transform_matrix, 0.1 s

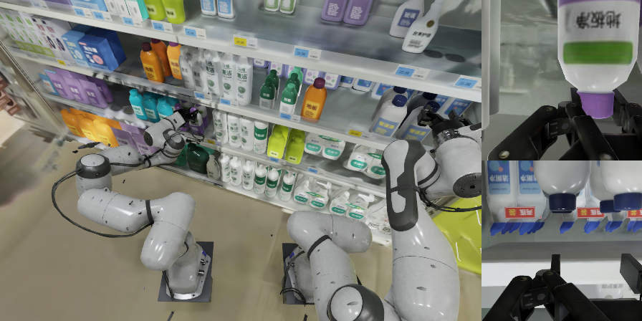R 306 -594 577, 93 -32 -21, 32 95 0, 65. L 734 300 181, 85 -44 -28, 46 89 -2, 36. Camera -315 10 1140, 60 2 -80, 2 -100 -1
right matrix: -0.194 0.323 0.926 0.306 0.070 0.946 -0.315 -0.594 -0.978 0.004 -0.207 0.577; gripper: 0.065
left matrix: -0.260 0.455 0.852 0.734 0.113 0.890 -0.441 0.300 -0.959 -0.019 -0.282 0.181; gripper: 0.036

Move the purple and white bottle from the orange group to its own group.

right matrix: -0.194 0.323 0.926 0.306 0.070 0.946 -0.315 -0.594 -0.978 0.004 -0.206 0.577; gripper: 0.066
left matrix: -0.246 0.450 0.858 0.738 0.120 0.893 -0.434 0.304 -0.962 -0.004 -0.274 0.180; gripper: 0.000
